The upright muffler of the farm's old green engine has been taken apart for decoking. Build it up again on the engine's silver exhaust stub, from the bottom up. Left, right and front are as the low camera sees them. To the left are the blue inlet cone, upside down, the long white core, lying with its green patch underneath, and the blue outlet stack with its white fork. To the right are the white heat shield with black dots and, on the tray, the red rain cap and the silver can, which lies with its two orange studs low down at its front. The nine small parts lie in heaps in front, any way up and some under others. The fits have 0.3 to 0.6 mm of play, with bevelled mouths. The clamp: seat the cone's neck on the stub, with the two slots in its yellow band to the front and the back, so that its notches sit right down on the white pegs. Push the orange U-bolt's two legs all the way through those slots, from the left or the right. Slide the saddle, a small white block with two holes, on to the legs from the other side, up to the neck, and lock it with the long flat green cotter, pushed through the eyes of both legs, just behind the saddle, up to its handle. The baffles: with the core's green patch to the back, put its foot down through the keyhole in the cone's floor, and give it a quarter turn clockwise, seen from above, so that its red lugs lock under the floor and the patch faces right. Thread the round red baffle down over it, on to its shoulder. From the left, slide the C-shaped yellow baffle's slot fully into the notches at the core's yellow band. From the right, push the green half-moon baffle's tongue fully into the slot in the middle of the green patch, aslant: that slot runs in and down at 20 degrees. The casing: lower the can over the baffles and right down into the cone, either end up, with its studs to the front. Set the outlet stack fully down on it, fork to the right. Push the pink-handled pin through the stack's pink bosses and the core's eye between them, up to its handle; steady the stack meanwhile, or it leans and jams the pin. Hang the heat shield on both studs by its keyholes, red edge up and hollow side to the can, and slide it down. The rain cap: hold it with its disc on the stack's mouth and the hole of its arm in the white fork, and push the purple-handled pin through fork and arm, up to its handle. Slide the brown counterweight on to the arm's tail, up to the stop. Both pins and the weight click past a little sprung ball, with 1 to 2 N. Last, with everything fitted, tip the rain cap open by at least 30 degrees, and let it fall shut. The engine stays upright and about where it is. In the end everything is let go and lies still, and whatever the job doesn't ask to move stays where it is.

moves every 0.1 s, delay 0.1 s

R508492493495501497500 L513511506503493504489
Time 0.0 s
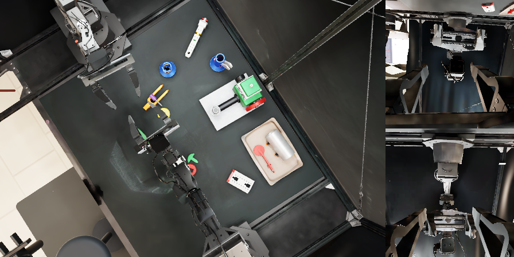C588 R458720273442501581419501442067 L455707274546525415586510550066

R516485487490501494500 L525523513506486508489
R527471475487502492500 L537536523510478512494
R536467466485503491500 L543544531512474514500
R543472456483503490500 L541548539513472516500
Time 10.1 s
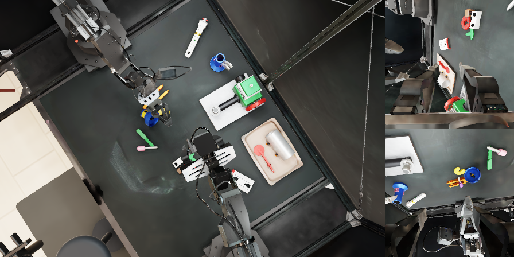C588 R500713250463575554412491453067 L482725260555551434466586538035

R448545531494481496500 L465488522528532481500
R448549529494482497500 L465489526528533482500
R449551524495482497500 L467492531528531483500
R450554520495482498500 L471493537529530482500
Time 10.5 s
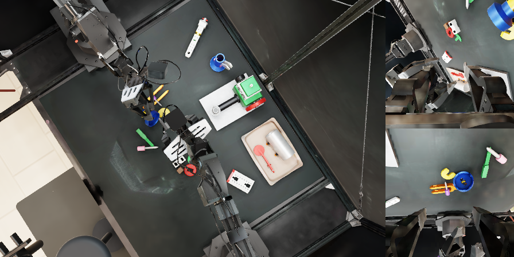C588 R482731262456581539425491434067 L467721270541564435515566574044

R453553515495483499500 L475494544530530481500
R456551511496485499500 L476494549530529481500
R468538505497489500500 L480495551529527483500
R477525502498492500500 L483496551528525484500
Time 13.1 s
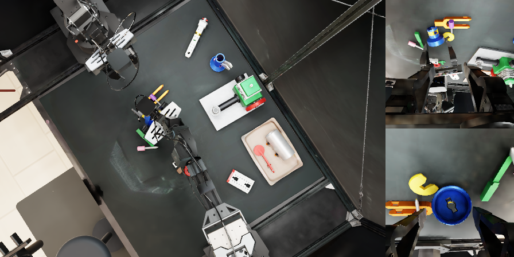C588 R463757268451583525441489420067 L454718298537582456572505569044

R500512497
R500512498
R500512497
R500510497
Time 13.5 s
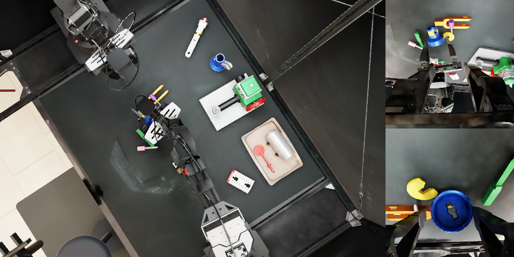C588 R463760269451583525440489421067 L454718298537582456572505569044

R499509497
R500507497
R501505497
R501505497
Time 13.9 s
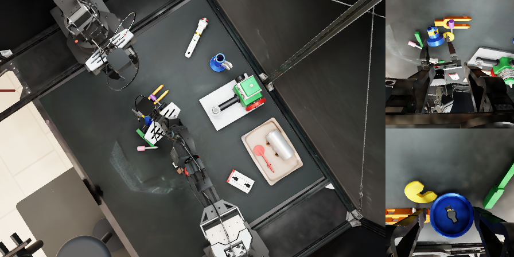C588 R463761269451583525440489421067 L454718298537582456572505569044

R501505497
R501503498
R501502499
hold
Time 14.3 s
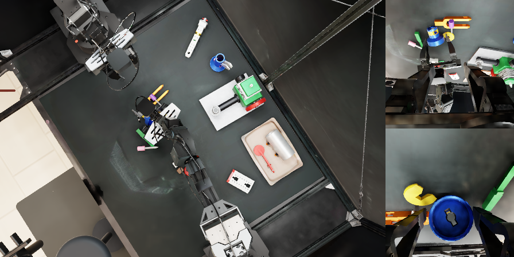C588 R463762268451584525440488421067 L454718298537582456572505569044

hold
R500501500500500500460
R500499501500500500460
R500499500500500500460
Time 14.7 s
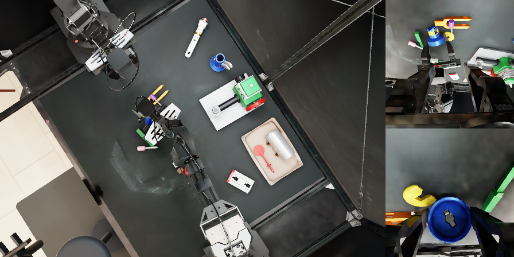C588 R463762268451584525440488421060 L454718298537582456572505569044

R501500500500500500460
R500500500500500500460
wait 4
R500492500
R500483500
R503474500503497498490
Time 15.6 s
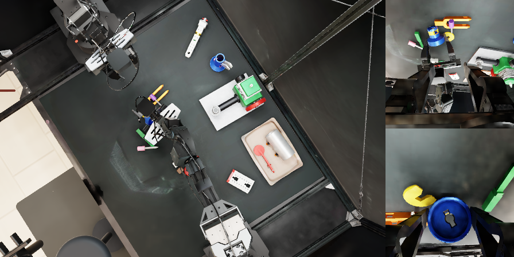C588 R463762267452584524440488421060 L454718298537582456572505569044

R505465502506495497490
R515463507514487491490
R524466509520479486490
R530472508523471481490
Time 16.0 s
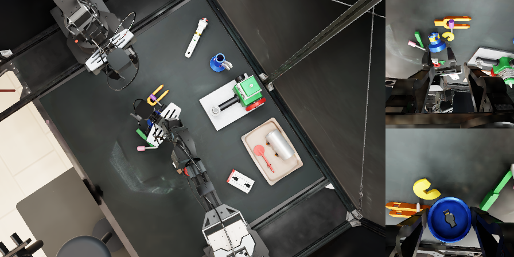C588 R468756267458587525453503412060 L454718298537582456572505569044

R536477507524469478490
R537477507524468477490
R539477508523468476490
R538476507522467475490
